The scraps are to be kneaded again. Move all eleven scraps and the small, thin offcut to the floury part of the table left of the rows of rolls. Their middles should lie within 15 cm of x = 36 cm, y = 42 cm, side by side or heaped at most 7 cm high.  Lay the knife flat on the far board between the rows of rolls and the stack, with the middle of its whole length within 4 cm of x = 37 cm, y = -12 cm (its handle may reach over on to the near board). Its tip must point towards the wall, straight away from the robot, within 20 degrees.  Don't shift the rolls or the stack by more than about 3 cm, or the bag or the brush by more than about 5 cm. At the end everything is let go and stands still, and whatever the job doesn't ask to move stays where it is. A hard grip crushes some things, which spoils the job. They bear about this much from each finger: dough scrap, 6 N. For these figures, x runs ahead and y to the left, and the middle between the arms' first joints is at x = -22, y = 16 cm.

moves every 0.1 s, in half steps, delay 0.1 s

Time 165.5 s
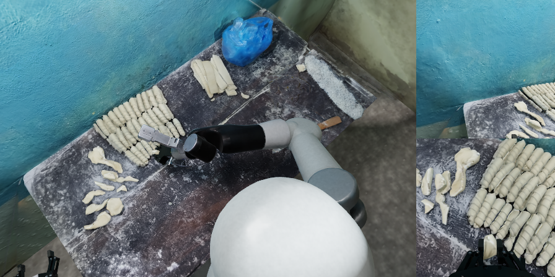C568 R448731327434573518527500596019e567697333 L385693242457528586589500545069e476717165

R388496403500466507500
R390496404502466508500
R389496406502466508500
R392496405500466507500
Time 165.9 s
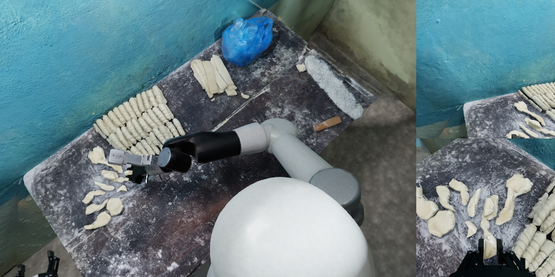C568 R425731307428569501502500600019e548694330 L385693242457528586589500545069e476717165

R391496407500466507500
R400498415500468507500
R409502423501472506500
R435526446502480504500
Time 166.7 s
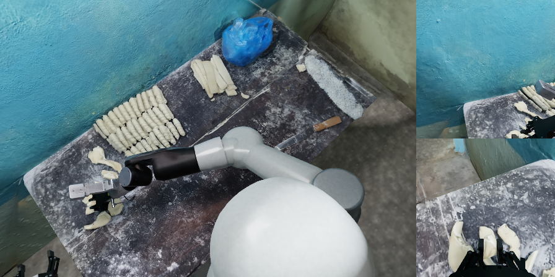C568 R396741284426564478472500596019e522685314 L385693242457528586589500545069e476717165

R501532494
R500512493500498500508
R501506494500498500508
R501502494500498500506
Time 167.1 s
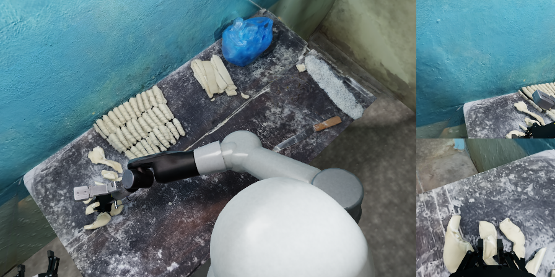C568 R396746283427564478472500596023e521687312 L385693242457528586589500545069e476717165

R501502494
R500502496
R500502496
hold
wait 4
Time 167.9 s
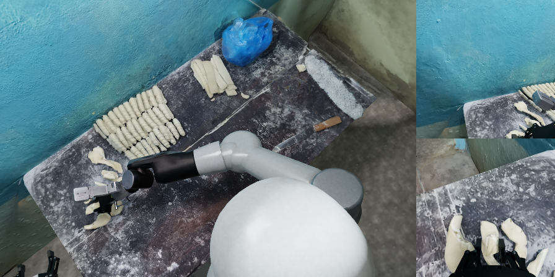C568 R396747283427564477471500596026e521687312 L385693242457528586589500545069e476717165

hold
R500490500
R500480500
R503448507
R508424517501504503500
R530432535500510504500
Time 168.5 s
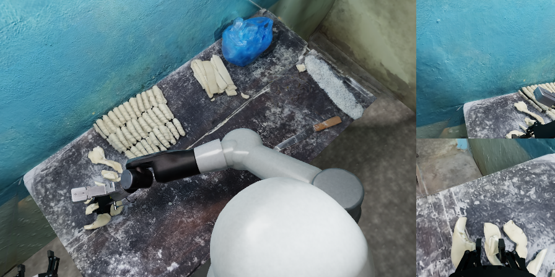C568 R397741282427565477471500596026e523686315 L385693242457528586589500545069e476717165

R554456550499516506500
R584484573499522506524
R604498583499526506524
R615504592497530505515
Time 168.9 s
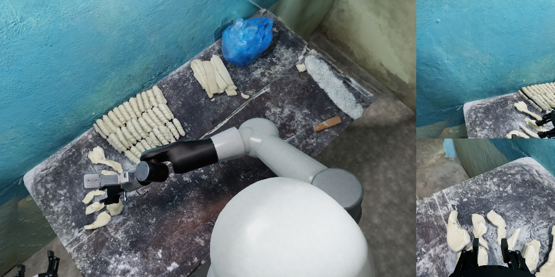C568 R410732293422561487483499599041e537689326 L385693242457528586589500545069e476717165

R617504591497532505500e633552528
R619504593499534506500e633548514
R621508589498534503500
R621508589499534502500
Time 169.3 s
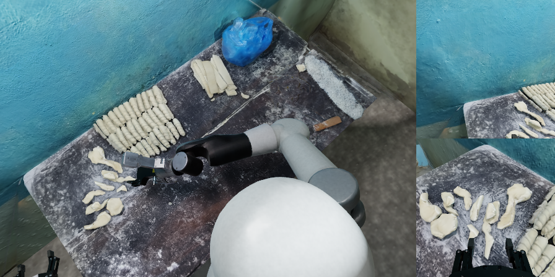C568 R433732311418557505506500600049e562698332 L385693242457528586589500545069e476717165

R620506591501536503500
R620506591500536500500
R621506589500538500500e608496485
R620504591500540500500e603492479
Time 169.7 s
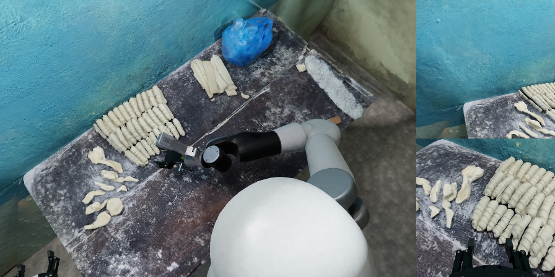C568 R457732329421555526532500595049e586698332 L385693242457528586589500545069e476717165

R621508586499538497500
R621506589499540497500
R621504589499542497500
R622504587500542496500
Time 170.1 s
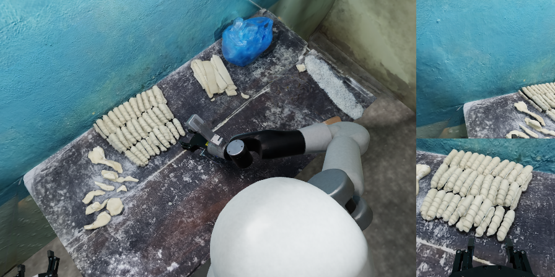C568 R481732348432555548558501581049e604693329 L385693242457528586589500545069e476717165

R620502588499542494500
R620502588498542496500e556458485
R621500589498544496500e549458486
R623506586494546494500
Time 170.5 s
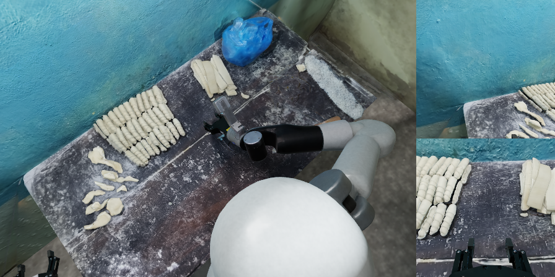C568 R505732366451557565580502559049e616684327 L385693242457528586589500545069e476717165

R621500586497546493500
R621496589496548495500
R620496588493548496500
R620494591493548496500
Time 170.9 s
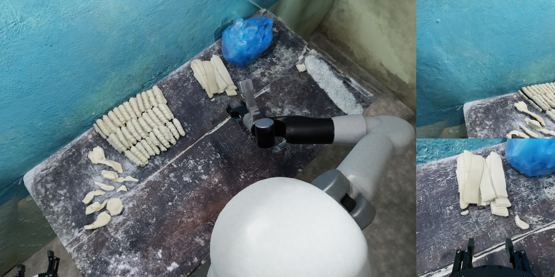C568 R529733383477563575596502528049e622675326 L385693242457528586589500545069e476717165

R618494590493550496500
R618494590492552497500e503494499
R614492589493552500500
R616496586490554501500
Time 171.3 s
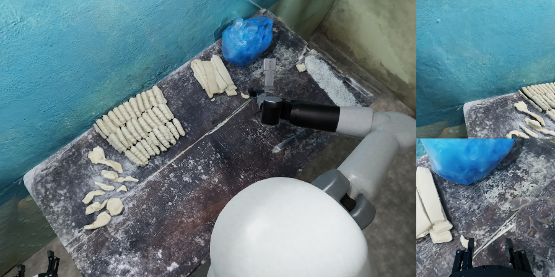C568 R554733401506568573600500491049e623671327 L385693242457528586589500545069e476717165

R614496585488554504500
R611492587489556507500
R612494586489556507500
R595498578492550509500
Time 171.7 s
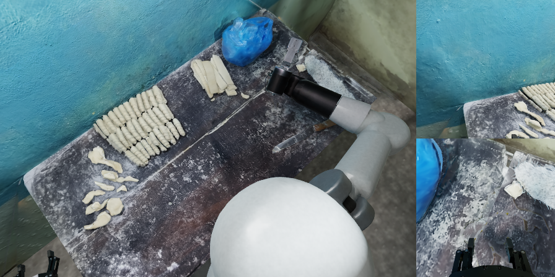C568 R579735418532575558588499453049e619675329 L385693242457528586589500545069e476717165

R587496575495548509500
R556522551495534509500
R529538532499520506500
R510538514498508503500
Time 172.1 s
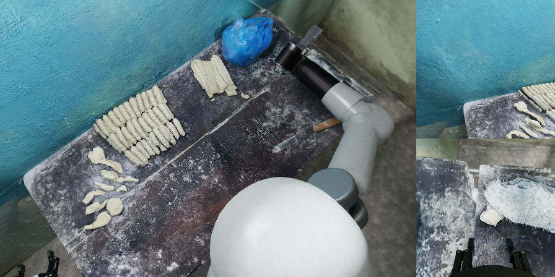C568 R595738430543579544571501430049e610675335 L385693242457528586589500545069e476717165

R502524504
R499508502
hold
hold
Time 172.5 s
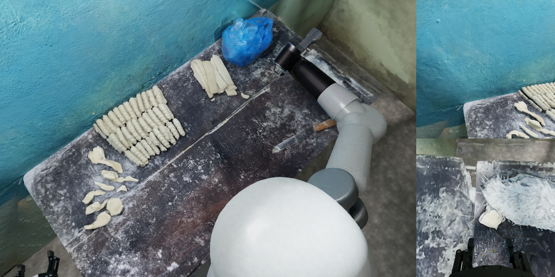C568 R596742431543580542569501428049e607677336 L385693242457528586589500545069e476717165

hold
R506512506
R512522512
R516532512
R517534515
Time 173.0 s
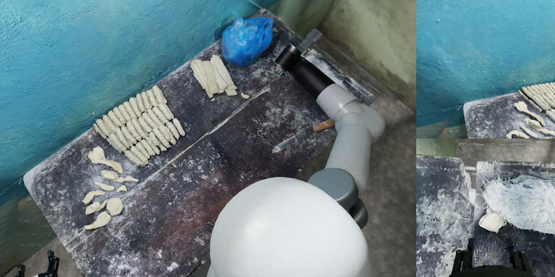C568 R598745433543580543570501428049e606678336 L385693242457528586589500545069e476717165

R515530514
R512524512
R508514510
R507506507
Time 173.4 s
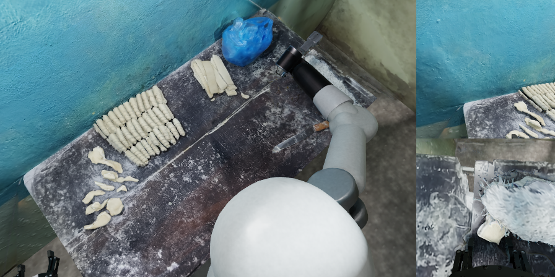C568 R601751436543580542570501428049e603680337 L385693242457528586589500545069e476717165

R510502511
R510500514
R508498510
R505498508
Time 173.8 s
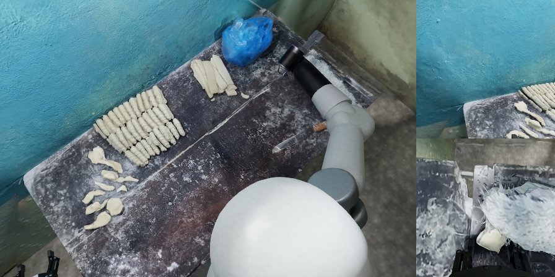C568 R603752438543580542569501428049e601681337 L385693242457528586589500545069e476717165

R502498504
hold
hold
hold
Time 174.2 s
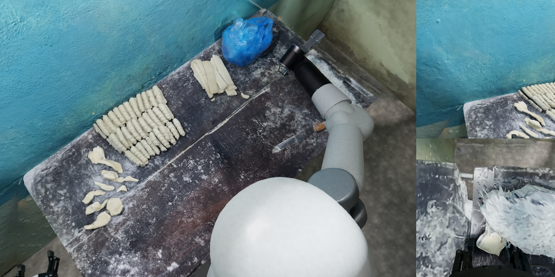C568 R604752439543580542569501428049e601681338 L385693242457528586589500545069e476717165

R499498502500500500489
R499498502500500500489
R500500500500500500493
hold
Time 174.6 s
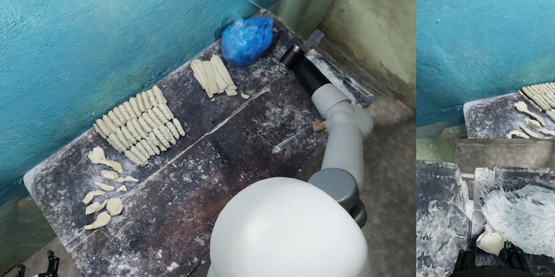C568 R603752439543580542569501428041e601680338 L385693242457528586589500545069e476717165

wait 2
R496496495
R492494490
R490482489
R491470488
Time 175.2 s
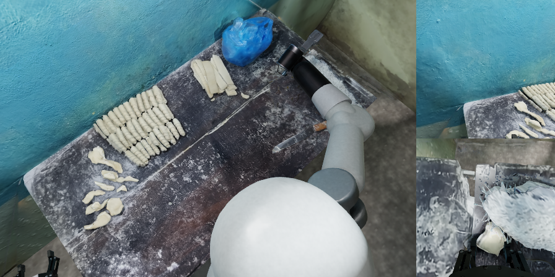C568 R602751437543580542570500428041e602680337 L385693242457528586589500545069e476717165

R494458491
R496452495
R498460499
R499470502
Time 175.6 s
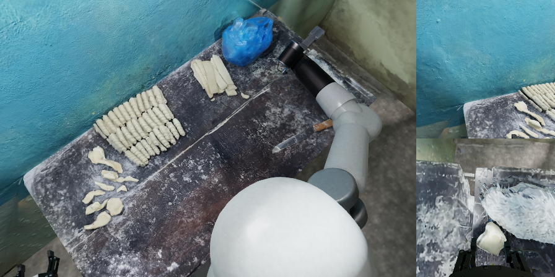C568 R600744435543580542570500428041e605678337 L385693242457528586589500545069e476717165

R502484501
R502492501
R502496501
R502496501
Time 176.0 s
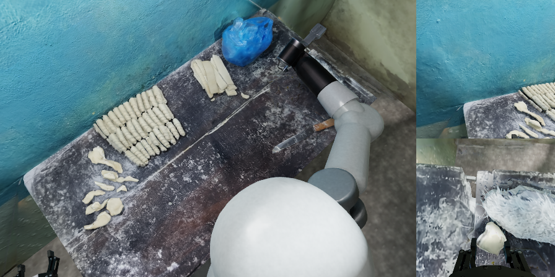C568 R600741435543580542570500428041e606677337 L385693242457528586589500545069e476717165

R502496501
R502496501
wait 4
R498490499
R497480498500498500500
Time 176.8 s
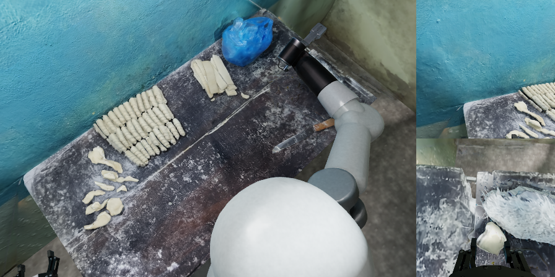C568 R600740435543580542569500428041e607676336 L385693242457528586589500545069e476717165

R476462485501486498500
R457446474501474498500
R431462455501456498500
R413482439504444498500
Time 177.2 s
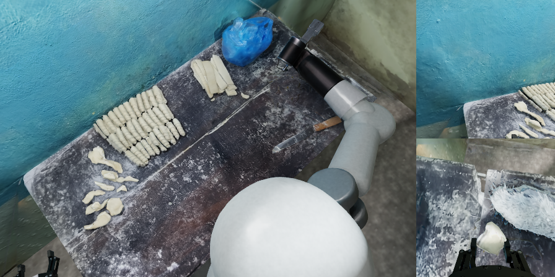C568 R592732431536580548579501439041e613672334 L385693242457528586589500545069e476717165

R399498424503436495500
R395504419503434495500
R391506418502432497500
R392504417502432497500
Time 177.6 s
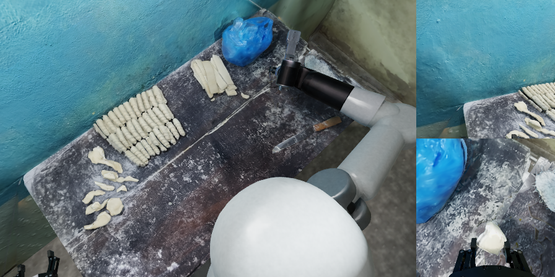C568 R569730417510578562598502481041e623662328 L385693242457528586589500545069e476717165

R392504417504432498500
R389506417504432498500
R391508418503434499500
R389506417502434501500
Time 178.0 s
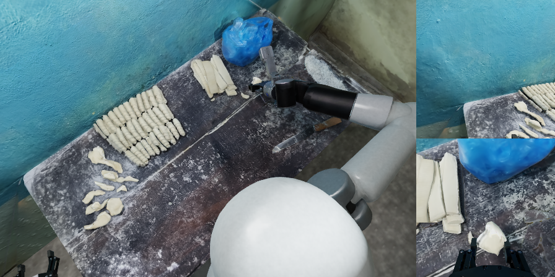C568 R545730401479575562595501532041e627656325 L385693242457528586589500545069e476717165

R390506415502434501500
R386504415502432501500
R381504415501432503500
R380502416500434504500
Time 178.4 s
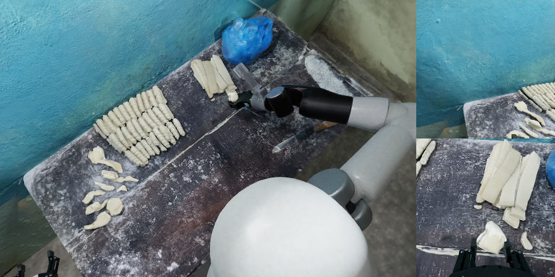C568 R522731383451574546567499574041e625659326 L385693242457528586589500545069e476717165

R381500419500434504500
R378498420500434507500
R376496419499438509500
R378498415499440506500
